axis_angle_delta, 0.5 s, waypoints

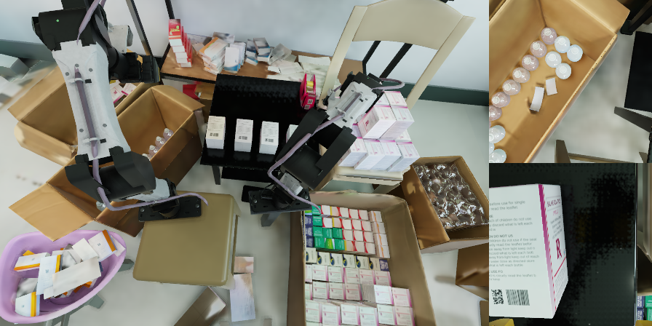R 182 -322 140, 18 11 -98, -25 -96 -15, 54. L 278 223 315, 47 -2 -88, 0 -100 2, 94. Camera -202 -8 790, 41 -8 -91, -9 -99 4

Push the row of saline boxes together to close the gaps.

right position: 1.5 -1.9 -5.9; rotation: 0.71 0.57 0.41 14.0; gripper: 0.0
left position: 0.0 0.0 0.0
